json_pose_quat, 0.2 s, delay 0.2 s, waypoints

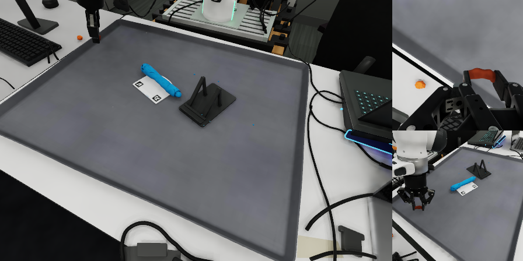R 477 -269 60, 2 -32 -95, 78 60 -19, 36. Camera 903 304 414, -52 -23 -83, -43 90 2
{"arm": {"position": [0.477, -0.269, 0.060], "rotation": [0.080, 0.425, 0.890, -0.143], "gripper": 0.036}}

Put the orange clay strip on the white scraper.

{"arm": {"position": [0.505, -0.212, 0.080], "rotation": [0.058, 0.377, 0.917, -0.119], "gripper": 0.000}}
